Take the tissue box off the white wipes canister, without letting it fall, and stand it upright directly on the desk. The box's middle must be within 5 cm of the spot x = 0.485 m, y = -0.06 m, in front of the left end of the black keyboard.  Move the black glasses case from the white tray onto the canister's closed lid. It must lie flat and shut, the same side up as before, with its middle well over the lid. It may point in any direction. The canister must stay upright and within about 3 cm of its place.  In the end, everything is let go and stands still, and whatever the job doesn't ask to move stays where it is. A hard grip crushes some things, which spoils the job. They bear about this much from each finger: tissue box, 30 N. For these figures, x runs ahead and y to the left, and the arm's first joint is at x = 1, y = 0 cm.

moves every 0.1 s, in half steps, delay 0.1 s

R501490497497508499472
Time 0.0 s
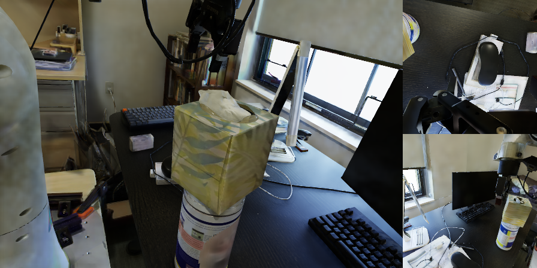C525 R504527385484598514448480583088e422440301

R503482496496516500472
R509466486491532500474
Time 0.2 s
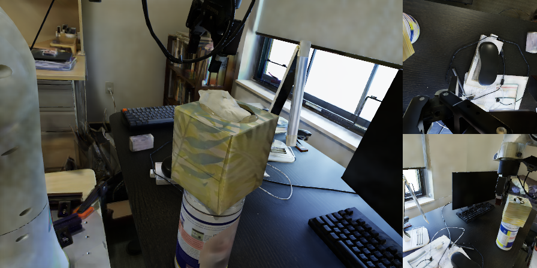C525 R504527385484598514449480584081e422440301

R514454475486546498485
R523450457481554499495
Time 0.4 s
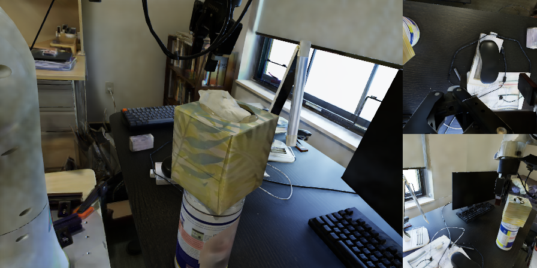C525 R505525385485598514456480588062e422440302

R527452443477558499500
R531460434477562499500
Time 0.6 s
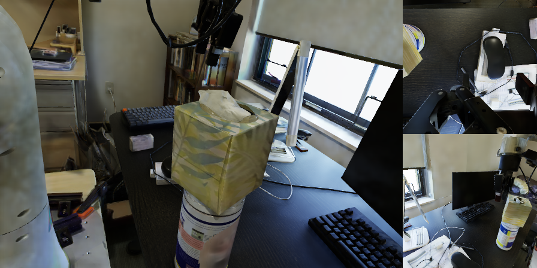C525 R507522383486598513468484593059e420441302

R533470433477562499500
R534478431475564500500
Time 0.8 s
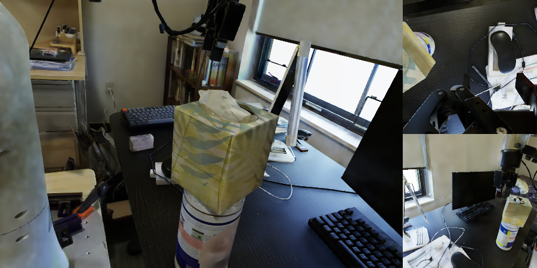C525 R509520378488599510483488598059e419441304

R534482431475564500500
R534486431475564500500
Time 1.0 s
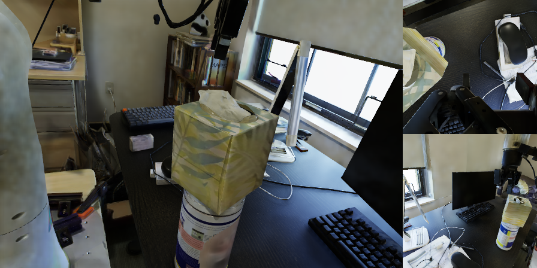C525 R512519374490599507498493600059e418441305

R534488431475562500500
R535492432476562501500
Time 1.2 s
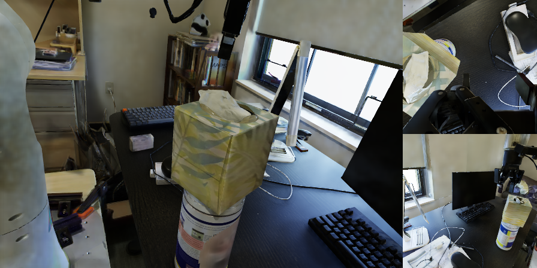C525 R514518369491599504514498599059e417441307

R535494432476562501500
R537496433476564501500
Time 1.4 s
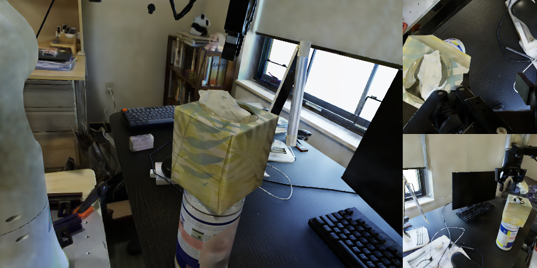C525 R517518364491600500529502596059e417441309

R537498433476564501500
R535498437476560501500
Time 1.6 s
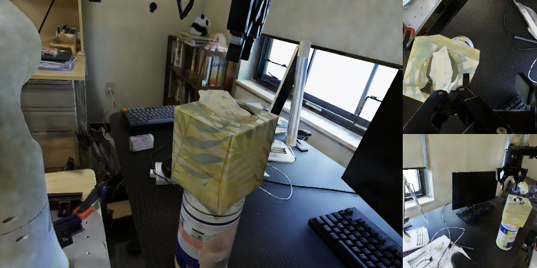C525 R520518360491600497544507590059e417441311

R534496439477558503500
R527496452481548503500
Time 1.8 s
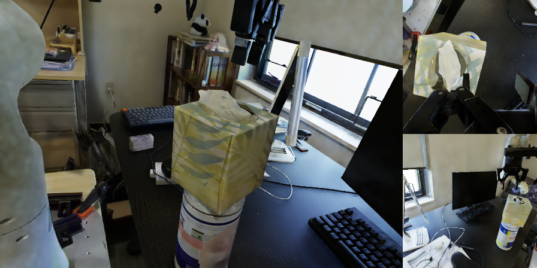C525 R522519355490599494557511581059e418440313

R523494461484538504500
R514494475488524502500
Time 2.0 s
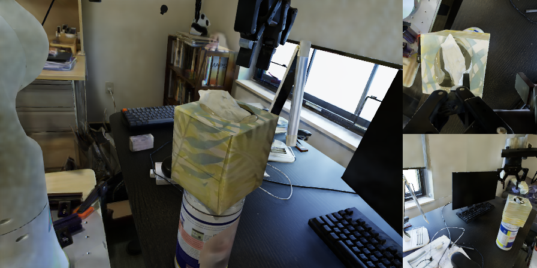C525 R524519352489599492566513574059e420440315

R507492483490514503500
R501492488492508502500
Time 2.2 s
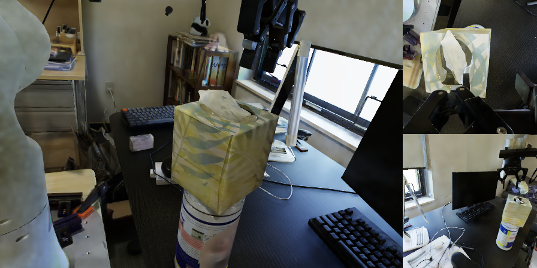C525 R525519351488599491570515570059e421439316

R500490491494506501500
R500490491494504501500
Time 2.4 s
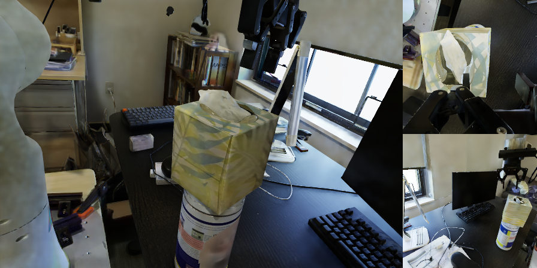C525 R526519350488599490571515569059e421439316

R499490489494504501500
R498492492
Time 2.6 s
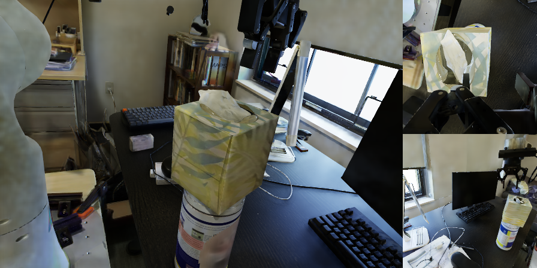C525 R525519350488599490572516568059e421439316

R500496496
hold
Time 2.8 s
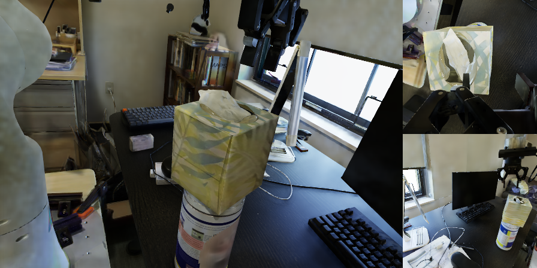C525 R525518350488599488572517567059e421439317

hold
hold
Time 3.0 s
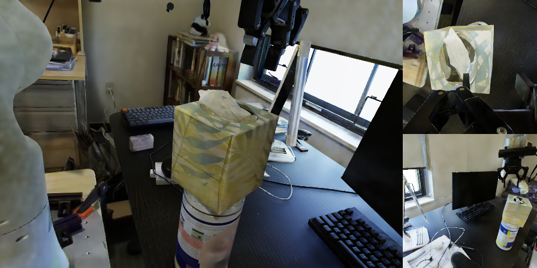C525 R525518349488599488572517567059e421439317

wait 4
R498508496
R497518495502498499500
R493540490504496498500
R490560485504494495500
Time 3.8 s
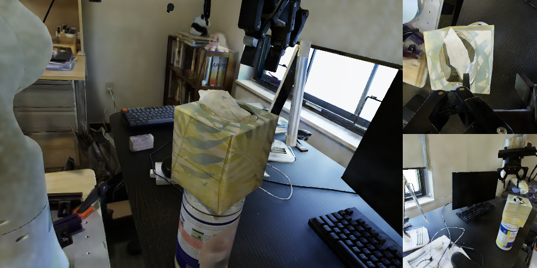C525 R525519349487598488572518567059e422439317

R491576482506494495500
R491582482507494492500
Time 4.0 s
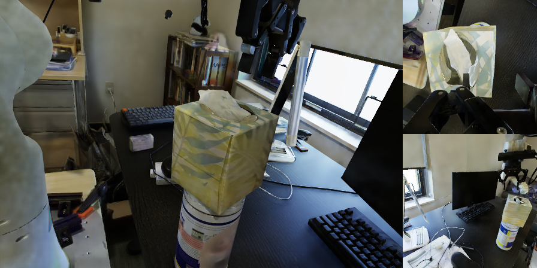C525 R525522348487598488572518567059e422439317

R491562487507494492500
R493556490507494492500
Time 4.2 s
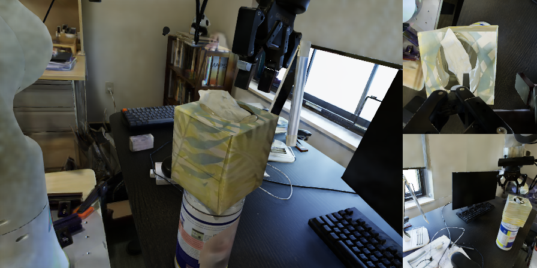C525 R524528347487598488572518567059e422439317

R495548494507494492500
R496540497506494495500
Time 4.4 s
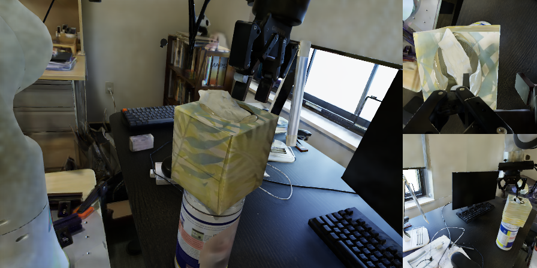C525 R524531347487598488572518567059e422439317

R495538498506494495500
R496536500506494495500
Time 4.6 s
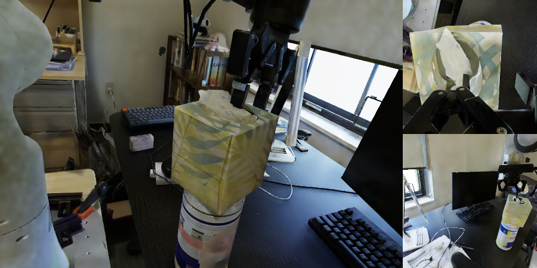C525 R524534346488598488572518567059e421439317

R496536502506496495500
R497534504506496495500
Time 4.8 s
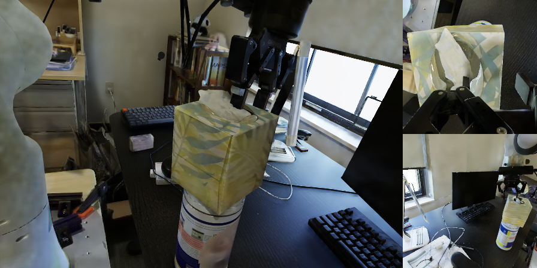C525 R524536346488598488572517568059e421439317

R498530505506496495500
R498530505506496495500
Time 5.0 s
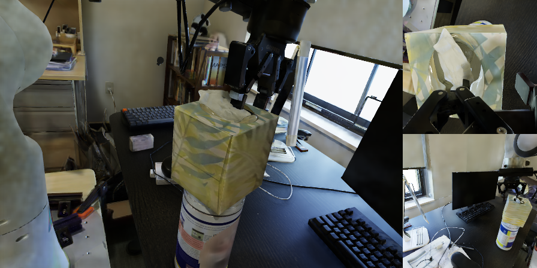C525 R524537346488599488572517567059e421439317

R499530507506496495500
R497530508505496497500
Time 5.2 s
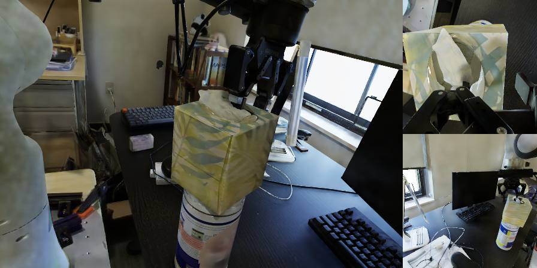C525 R524538345488599488572517567059e422439317

R497524508505496497500
R497520508505496497500
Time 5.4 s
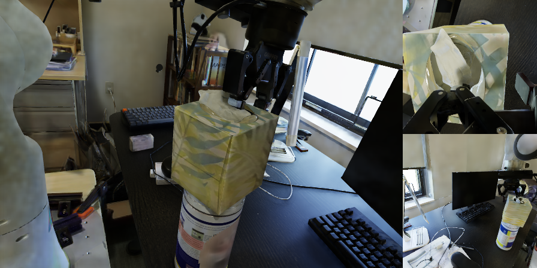C525 R523540345488599488572517568059e422439317

R500516509506496495500
R500514509506496495500
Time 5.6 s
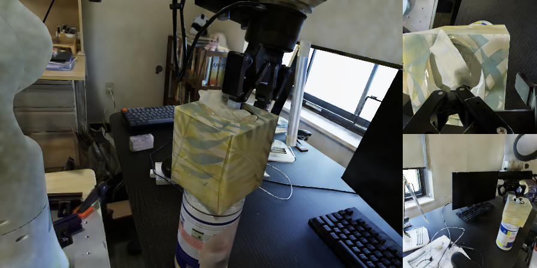C525 R523540345488598488572517568059e422439317

R499512507506496495500
R497512508506496495500
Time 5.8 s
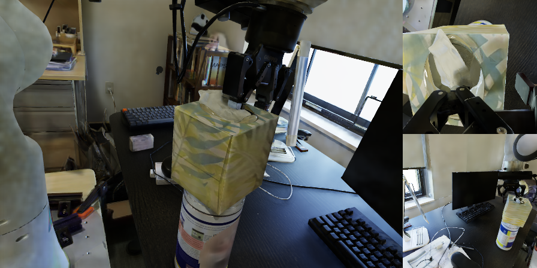C525 R524541345488599488572517568059e422439317

R495510507505496497500
R495506507505496497500
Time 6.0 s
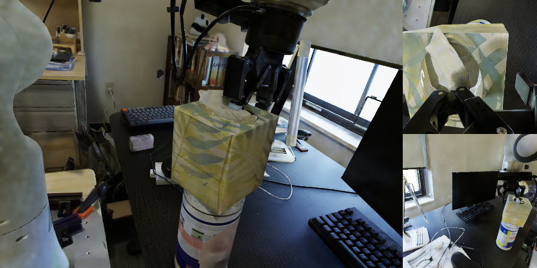C525 R524542346489599488571516568059e422439317

R495500507
R496496505
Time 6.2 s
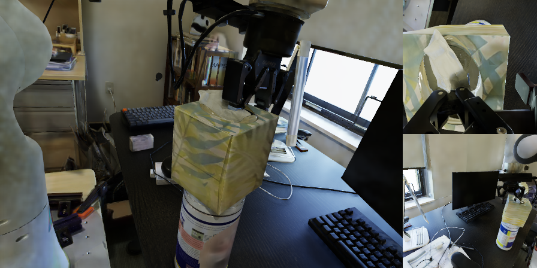C525 R524542346490599489571515569059e422439317

R496496502
hold
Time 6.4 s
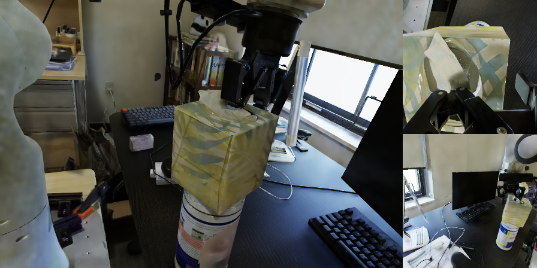C525 R523542346491599490570514570059e421439317

hold
hold
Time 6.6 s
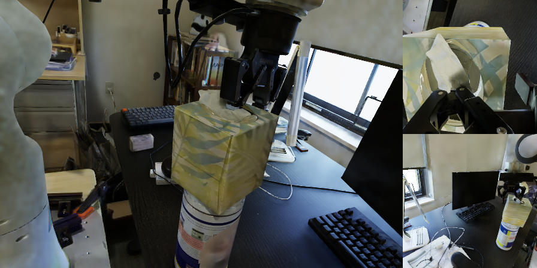C525 R523542346491599490570513570059e420440317

hold
hold
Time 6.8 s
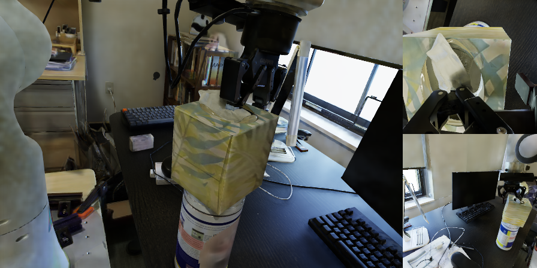C525 R523542346491599490570513570059e420440316

hold
hold
R504502503499500503465
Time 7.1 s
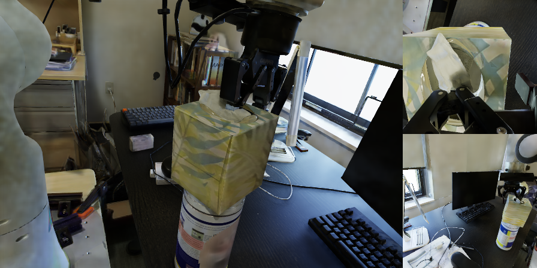C525 R523542346491599490570513570059e420440316

R505502504499500503465
R505500504499500503468
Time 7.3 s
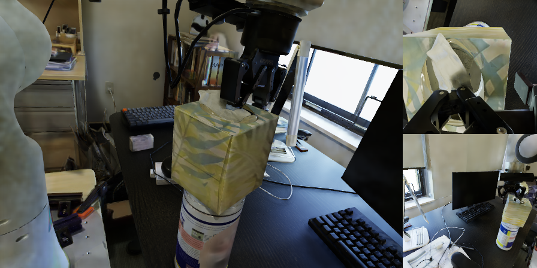C525 R523542346491599490570513570052e420440316

R508498507498502501478
R508496507500502500489
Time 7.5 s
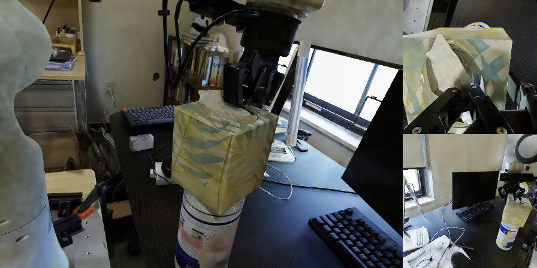C525 R523542346490599490570514570032e421439316

R507496505
R506496503
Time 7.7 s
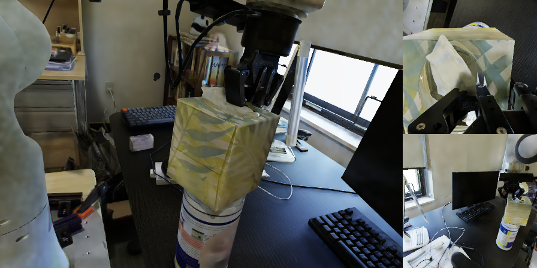C525 R523542347491599490570513570025e421439316

R506496503
R506488503
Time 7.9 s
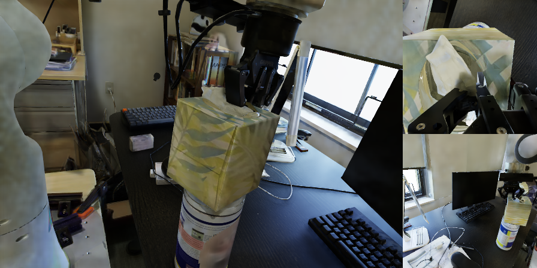C525 R523542347491599490570513570025e421439316

R506480503
R505466504
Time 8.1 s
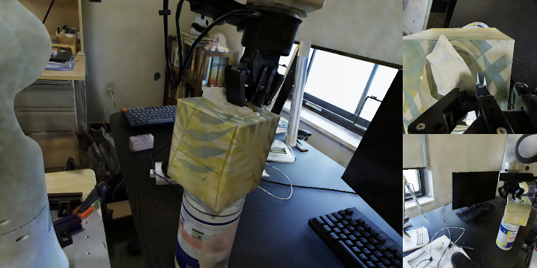C525 R524542347491599491570513570025e421439316

R501454502
R497454499
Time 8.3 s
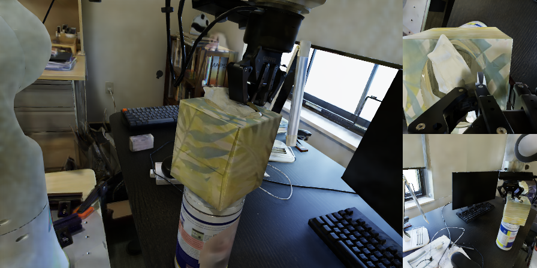C525 R524540347492599491570512570025e421439316

R495456498
R493466495
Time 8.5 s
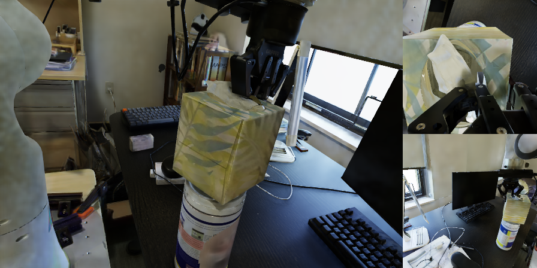C525 R525538348492599491570512570025e421439316

R490476494
R489482492
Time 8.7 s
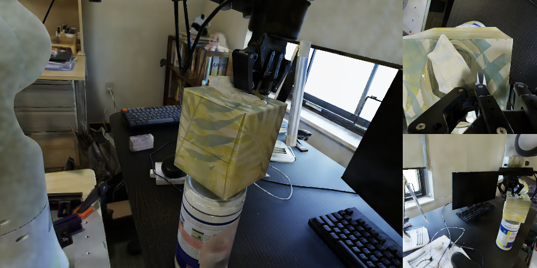C525 R525536348492599491570512570025e421439316

R489486492
R489486492
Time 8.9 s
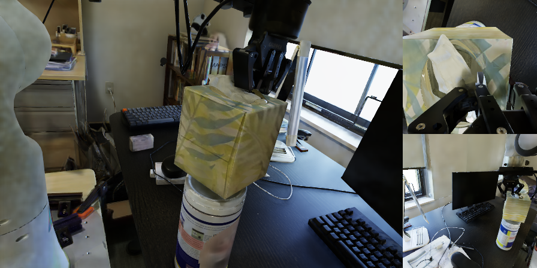C525 R525536348492599491570512570025e421439316

R489486492
R491488496
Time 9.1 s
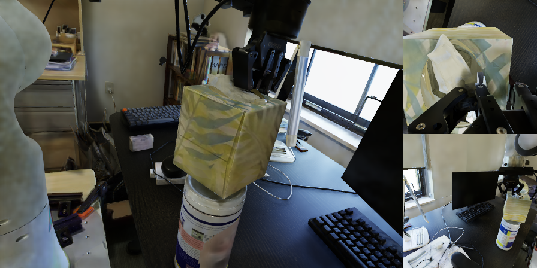C525 R525536348491599491570513570025e420439316

R495490496
R498494496
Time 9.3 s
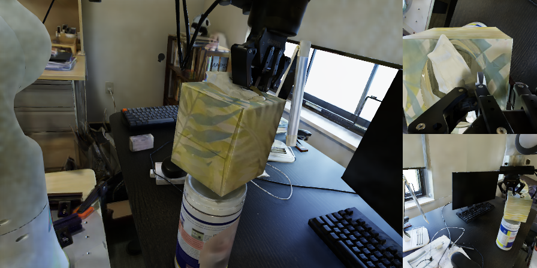C525 R524535347490599491571513570025e420440316

hold
hold
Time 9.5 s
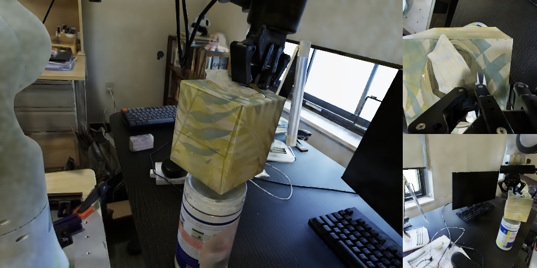C525 R524534347490599491571513570025e419440316

hold
hold
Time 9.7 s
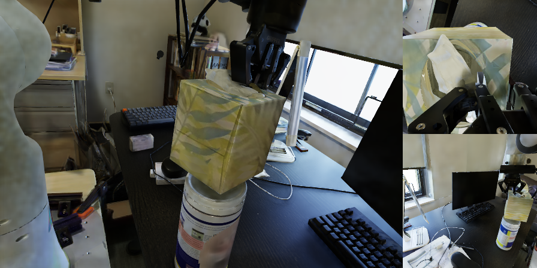C525 R524534347490599491571513569025e419440316

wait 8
R511502503498496501500
R520502508500494500500
R540500515500490500500
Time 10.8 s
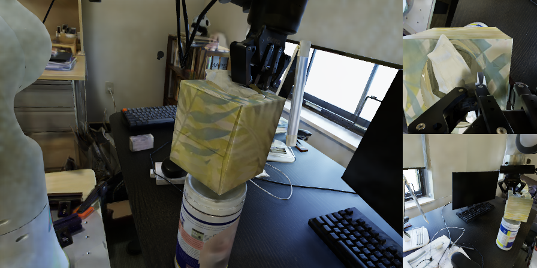C525 R524534347490599491571514569025e420440316

R558498524499484498500
R584498535501478497500
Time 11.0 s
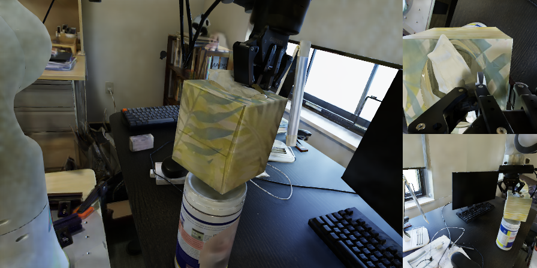C525 R526534348490599491570514570025e422439317

R605498545501472497500
R625502554501468497500
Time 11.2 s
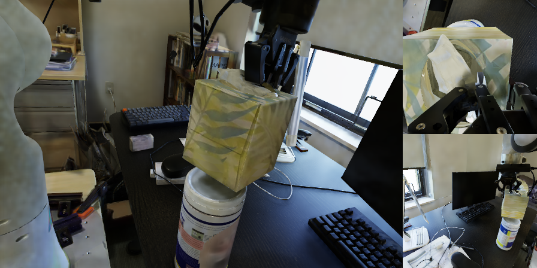C525 R530534350491599491568513572025e427438317

R641506562502464499500
R644526565504462498500
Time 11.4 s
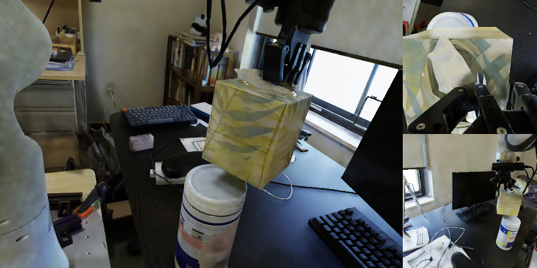C525 R538533353492599490563513577025e434437319

R644546565504462498500
R619582555504462498500
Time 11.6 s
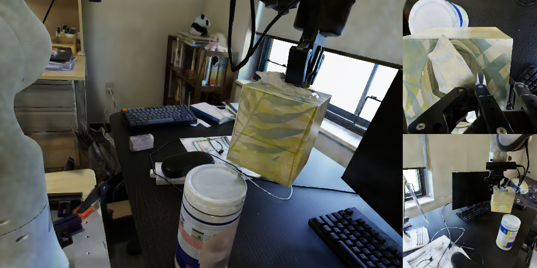C525 R548534357493599491556512582025e444436320

R595608548502462499500
R561628534502462499500
